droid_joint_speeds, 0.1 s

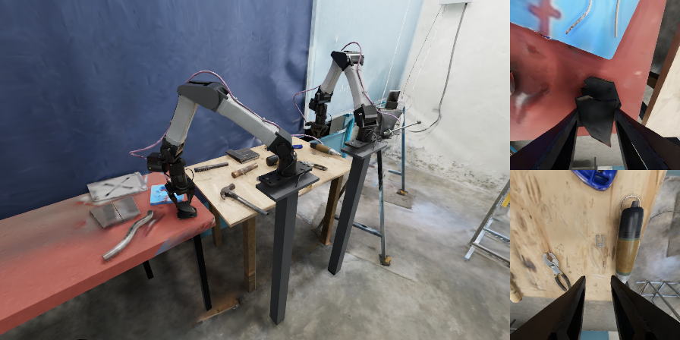R joints -18 128 65 -28 0 -21, 329 -346 120, -1 0 -100, 5 -100 0, 33. L joints 44 146 84 -28 -1 48, 290 523 59, -1 0 -100, -7 -100 0, 47. Camera -487 746 646, 69 -52 -50, -60 -80 0

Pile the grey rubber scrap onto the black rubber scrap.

[0.00, 0.00, 0.00, 0.00, 0.00, 0.00, 0.62, 0.01, 0.08, 0.01, 0.08, 0.00, 0.00, 0.98]
